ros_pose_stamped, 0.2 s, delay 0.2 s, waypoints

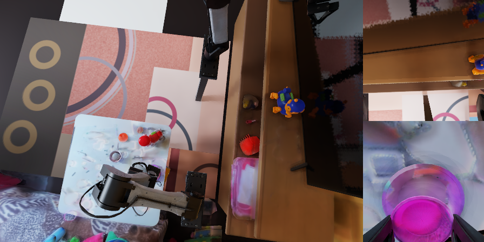R -218 -266 52, -11 2 -99, 26 96 -1, 53. L 274 347 592, 46 -3 -89, -1 -100 3, 98. Camera -74 -136 1091, -2 16 -99, 99 13 0
right_pose: {position: {x: -0.2175, y: -0.2660, z: 0.0520}, orientation: {x: -0.132, y: -0.990, z: -0.004, w: 0.055}}
right_gripper: {position: 0.0528}
left_pose: {position: {x: 0.2743, y: 0.3470, z: 0.5919}, orientation: {x: 0.971, y: -0.002, z: 0.237, w: 0.016}}
left_gripper: {position: 0.0982}

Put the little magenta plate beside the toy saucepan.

right_pose: {position: {x: -0.2911, y: -0.2550, z: 0.0595}, orientation: {x: -0.136, y: -0.988, z: -0.006, w: 0.069}}
right_gripper: {position: 0.0468}
left_pose: {position: {x: 0.2745, y: 0.3471, z: 0.5922}, orientation: {x: 0.971, y: -0.003, z: 0.238, w: 0.015}}
